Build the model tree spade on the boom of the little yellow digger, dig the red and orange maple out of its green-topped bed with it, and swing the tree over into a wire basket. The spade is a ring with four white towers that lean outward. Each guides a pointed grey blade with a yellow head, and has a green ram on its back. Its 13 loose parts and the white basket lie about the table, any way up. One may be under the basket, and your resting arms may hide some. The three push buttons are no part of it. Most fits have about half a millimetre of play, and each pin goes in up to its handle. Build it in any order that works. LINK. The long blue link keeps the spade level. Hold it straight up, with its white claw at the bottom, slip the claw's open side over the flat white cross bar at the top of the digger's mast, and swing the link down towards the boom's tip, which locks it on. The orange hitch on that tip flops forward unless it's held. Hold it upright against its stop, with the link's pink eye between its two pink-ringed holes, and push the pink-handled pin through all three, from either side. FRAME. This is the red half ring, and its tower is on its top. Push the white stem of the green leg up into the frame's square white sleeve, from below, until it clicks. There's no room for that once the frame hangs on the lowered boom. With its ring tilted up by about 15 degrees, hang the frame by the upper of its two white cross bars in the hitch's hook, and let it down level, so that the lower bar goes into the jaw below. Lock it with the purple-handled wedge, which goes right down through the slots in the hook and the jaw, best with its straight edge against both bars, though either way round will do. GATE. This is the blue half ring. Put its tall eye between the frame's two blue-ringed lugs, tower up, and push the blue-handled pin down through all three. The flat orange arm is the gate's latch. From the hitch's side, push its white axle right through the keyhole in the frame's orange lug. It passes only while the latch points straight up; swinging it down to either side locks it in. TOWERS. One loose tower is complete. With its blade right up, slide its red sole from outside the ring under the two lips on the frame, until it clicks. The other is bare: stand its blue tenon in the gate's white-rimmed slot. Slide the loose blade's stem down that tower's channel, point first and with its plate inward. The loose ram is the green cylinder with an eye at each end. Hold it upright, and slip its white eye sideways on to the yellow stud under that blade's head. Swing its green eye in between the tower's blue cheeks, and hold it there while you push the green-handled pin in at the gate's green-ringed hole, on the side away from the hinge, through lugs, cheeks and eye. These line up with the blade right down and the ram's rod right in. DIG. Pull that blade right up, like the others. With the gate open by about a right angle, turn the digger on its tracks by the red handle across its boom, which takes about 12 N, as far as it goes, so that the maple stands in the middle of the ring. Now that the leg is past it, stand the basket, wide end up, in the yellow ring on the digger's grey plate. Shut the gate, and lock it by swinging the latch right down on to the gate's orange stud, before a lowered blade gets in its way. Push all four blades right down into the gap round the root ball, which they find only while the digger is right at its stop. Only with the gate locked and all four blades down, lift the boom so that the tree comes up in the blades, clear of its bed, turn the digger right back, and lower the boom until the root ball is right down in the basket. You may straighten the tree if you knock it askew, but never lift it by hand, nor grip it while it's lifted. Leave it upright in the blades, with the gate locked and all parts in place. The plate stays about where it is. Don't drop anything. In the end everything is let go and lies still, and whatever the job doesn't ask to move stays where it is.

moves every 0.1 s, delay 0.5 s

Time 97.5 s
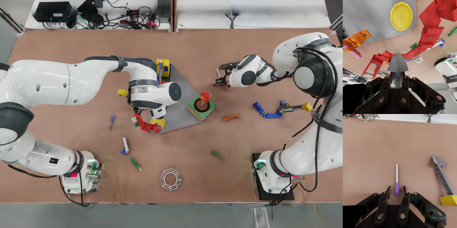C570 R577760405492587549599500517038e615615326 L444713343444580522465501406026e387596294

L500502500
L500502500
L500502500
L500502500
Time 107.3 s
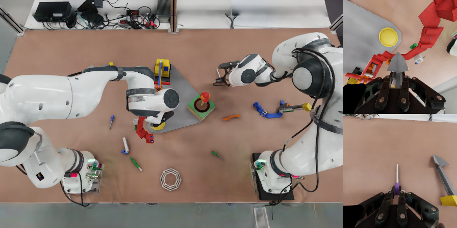C570 R576759405491588547599500517013e614614325 L455719340460588527423484438026e390595285

R507493490
R506493491
R506492492
R506492494
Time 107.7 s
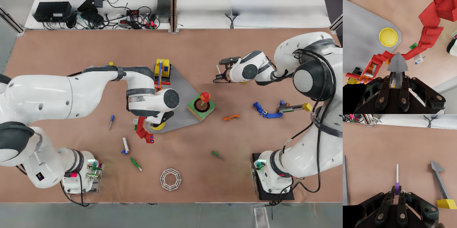C570 R576752407491587548598501518013e613612322 L455719340460588527423484438026e390595285

R505493496
R504495498
R503498500
R501501501
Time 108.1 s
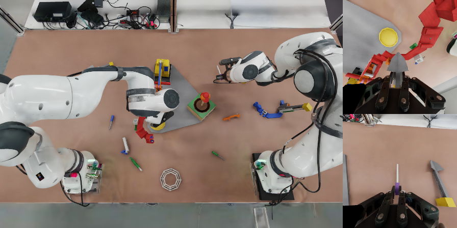C570 R576752406491587548598501518013e613611321 L455719340460588527423484438026e390595285

R500502502
R499503502
R498503502
R498503502
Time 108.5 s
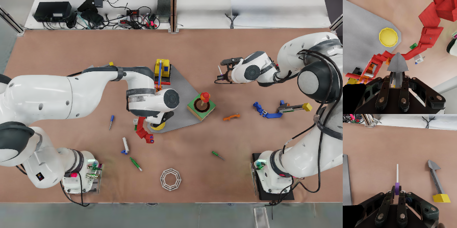C570 R577750404491587548599500517013e614609319 L455719340460588527423484438026e390595285

R497503501
R497503501
R498503501
R499502502
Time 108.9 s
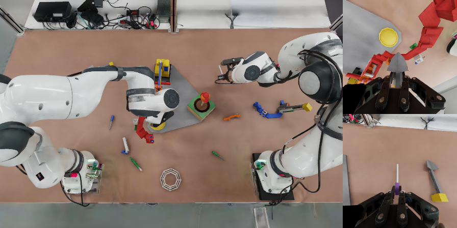C570 R578750404492587549599499517013e614609318 L456719340460588527423484438026e390595285

R499502502
R500502502
R500502502
R500502502
R500501503
R500500502
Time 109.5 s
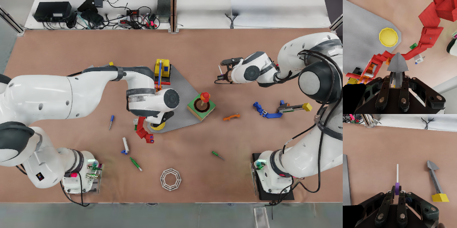C570 R577750404492587549599499517013e614609319 L456719340460588527423484438026e390595285

hold
hold
hold
R499499501e501500500
R496497504501499500490e501500500
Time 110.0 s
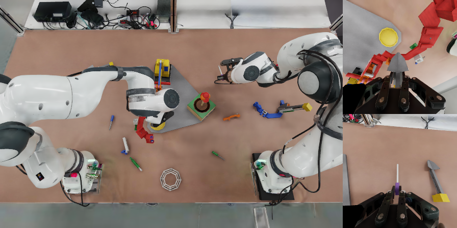C570 R577750404492587549599499517013e614609319 L456719340460588527423484438026e390595285

R492494509503499499490e499500500
R488490516505498498490e498500499
R484486522506499496490e496500499
R480483527507499495490e495500498
R478480530508499493490e493500498
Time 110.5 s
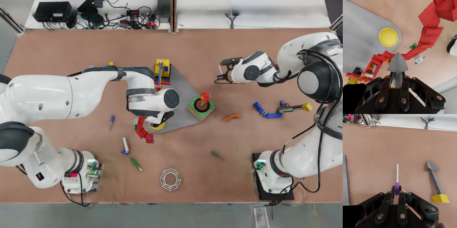C570 R577750405492587549599499517013e614609319 L456719340460588527423484438026e390595285

R476477531509499492490e492500497
R475474532508499491490e491500496
R474471530507499490490e489500496
R473470528505499489490e488500495
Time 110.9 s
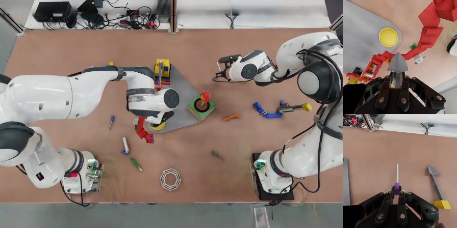C570 R573747411494585553598496518013e613609319 L456719340460588527423484438026e390595285

R472470523504499488490e487500494
R472471518502499488490e487500494
R471472511499499488490e487499493
R471474504495498488490e487499493
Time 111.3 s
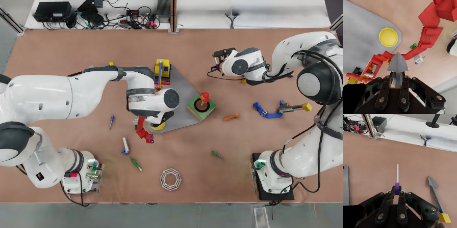C570 R567739421500581559598487518013e612609318 L456719340460588527423484438026e390595285

R470476496492497488490e486499493
R469479488489496488490e486499492
R467481479486495489490e486499492
R464484470484493491490e487499492
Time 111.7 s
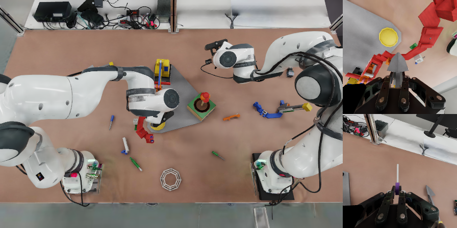C570 R559731427508580560595476518013e609609317 L456719340460588527423484438026e390595285

R461485461481491492490e487499491
R459487454479489494490e488499491
R457487447477487496490e488499491
R455486442477485498490e489499491
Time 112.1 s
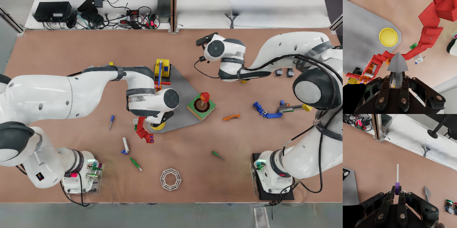C570 R551726425515585550592469525013e606609316 L456719340460588527423484438026e390595285

R454485438476483500490e489499491
R454484435476482502490e490499491
R454482433477482503490e491499491
R456480434478481505490e491499492
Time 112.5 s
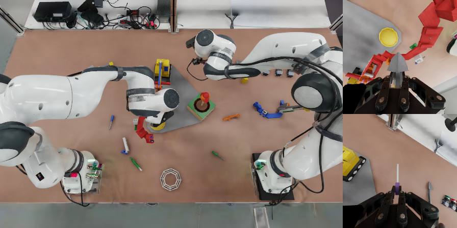C570 R538723412515594531587473541013e602609314 L456719340460588527423484438026e390595285

R458478435479481506490e492499492
R462477439481482506490e493499492
R466477444484484506490e493499493
R471478451486486506490e494499493
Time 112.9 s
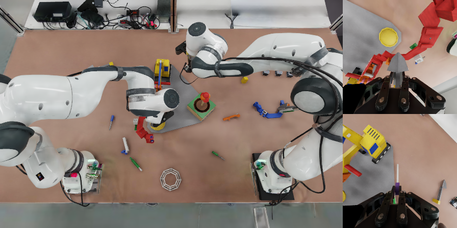C570 R523720393507599507578490561013e600609312 L456719340460588527423484438026e390595285

R477481458488488505490e495499494
R484484467491490503490e496499495
R490487478494493502490e497499496
R495491487497496500490e498499496
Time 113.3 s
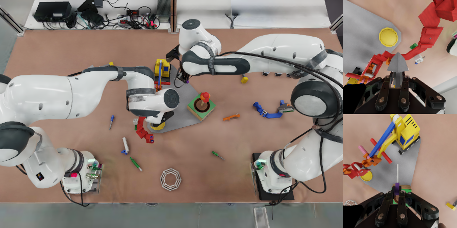C570 R512715376500599489567509574013e598609311 L456719340460588527423484438026e390595285

R498494492
R500495495
R500496495
R500496495
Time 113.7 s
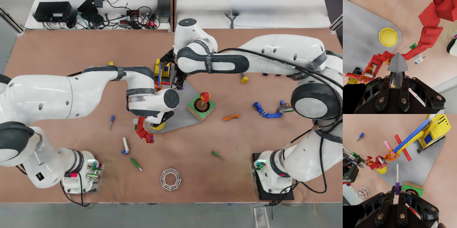C570 R504710364495597475556523580013e597609310 L456719340460588527423484438026e390595285

R500496495
R500496496
R500497498
R501498500
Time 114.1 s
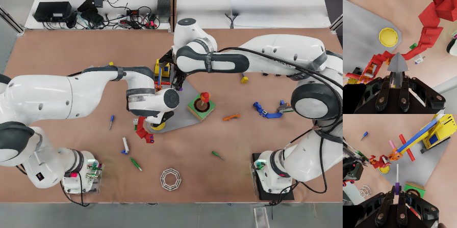C570 R503710363495597475554524580013e597609310 L456719340460588527423484438026e390595285

R502499501
R502500501
hold
hold
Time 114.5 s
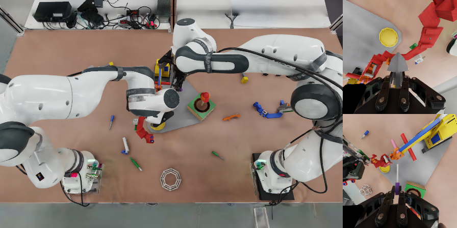C570 R503709362496596474554524581013e596609309 L456719340460588526423484438026e390595285

hold
hold
L500501503
L501501506
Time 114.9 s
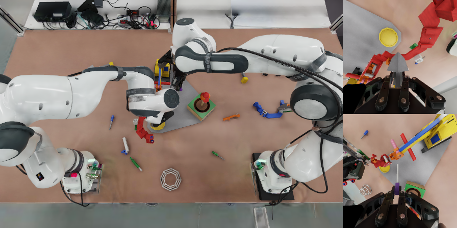C570 R503709362496596474554524581013e596609309 L456719340460588526423484438026e390595285

L501501508499500499490
L502502510
L502501508
L503502509
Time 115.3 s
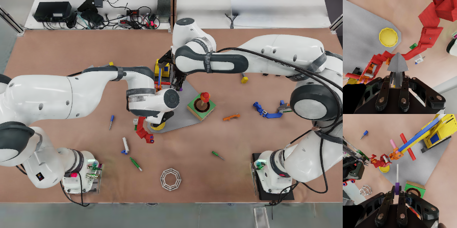C570 R503709362496596474554524580013e596609309 L455719340460588526423484438026e390595285

L503502509
L503502509
L503502511
L503502512
